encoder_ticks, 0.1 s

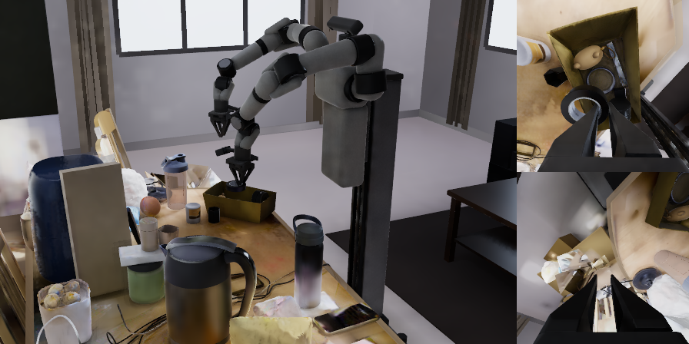R joints -64 92 -74 -104 -28 -40 -52, 306 -384 212, 0 1 -100, 66 75 1, 21. L joints -85 -6 -108 -78 114 41 15, 325 -93 118, 3 -8 -100, -86 -51 1, 16. Camera 913 1703 845, -32 -88 -34, -94 34 0
1322,3090,1211,865,1732,1590,1456,21,1078,1978,819,1166,3343,2510,2219,16

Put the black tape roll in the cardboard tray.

1322,3090,1211,865,1732,1590,1456,21,1119,1916,774,1214,3369,2468,2232,0
